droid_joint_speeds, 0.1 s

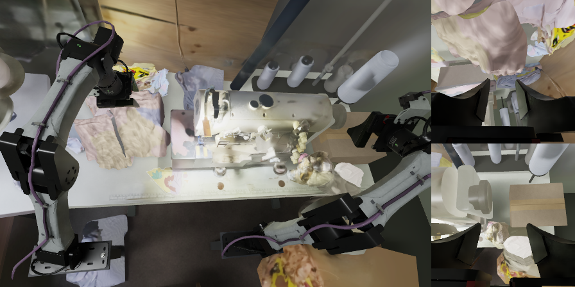R joints -62 96 107 -65 -47 -45, 272 -557 309, 83 -1 -55, -2 -100 -1, 87. L joints -15 124 124 -77 4 -108, 449 104 171, 20 -13 -97, 98 5 19, 48. Camera 3 -3 852, 38 -19 -90, -8 -98 17

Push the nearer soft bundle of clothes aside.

[0.00, 0.00, 0.00, 0.00, 0.00, 0.00, 0.00, -0.01, -0.01, -0.06, 0.00, -0.02, -0.01, 0.45]
